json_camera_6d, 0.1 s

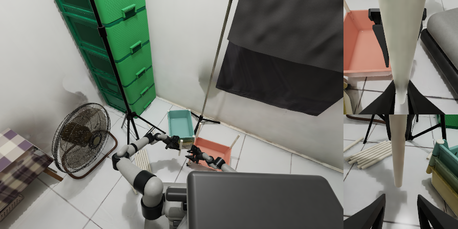R 119 300 1169, -82 2 57, 38 -73 57, 39. L 55 251 1140, 78 59 21, -39 72 -57, 14. Camera 1346, 0 -62 -78
{"right": {"position": [0.119, 0.300, 1.169], "rotation": [-0.429, -0.687, -0.586, 0.379, -0.726, 0.574], "gripper": 0.039}, "left": {"position": [0.055, 0.251, 1.140], "rotation": [0.483, -0.365, -0.796, -0.391, 0.723, -0.569], "gripper": 0.014}}

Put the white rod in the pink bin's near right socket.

{"right": {"position": [0.119, 0.300, 1.169], "rotation": [-0.429, -0.688, -0.585, 0.379, -0.726, 0.575], "gripper": 0.040}, "left": {"position": [0.059, 0.249, 1.137], "rotation": [0.470, -0.389, -0.793, -0.382, 0.720, -0.580], "gripper": 0.000}}
